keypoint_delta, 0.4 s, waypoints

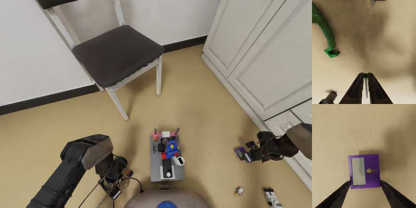R 540 775 84, 0 100 -2, 97 0 24, 59. L -253 770 -88, -31 87 -39, 78 -1 -63, 9. Camera 823, 0 86 51, 100 0 0

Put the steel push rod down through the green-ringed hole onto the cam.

R504495503517500508487498500 L502497504493502511507501500
